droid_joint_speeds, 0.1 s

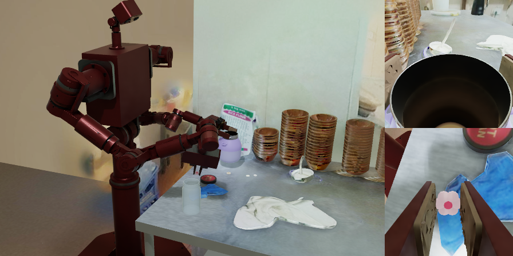R joints 149 -90 -103 -54 45 120 -77, 409 -129 96, -29 42 -86, 94 27 -18, 15. L joints 88 98 -46 -98 58 41 -53, 465 159 165, 97 -18 -18, -18 -98 0, 67. Camera 955 -1677 881, -32 88 -34, 94 34 0

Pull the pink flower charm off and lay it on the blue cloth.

[0.05, -0.33, -0.59, -0.18, -0.88, -0.15, 0.34, 1.00, 0.00, 0.00, 0.00, 0.00, 0.00, 0.00, 0.00, 0.65]
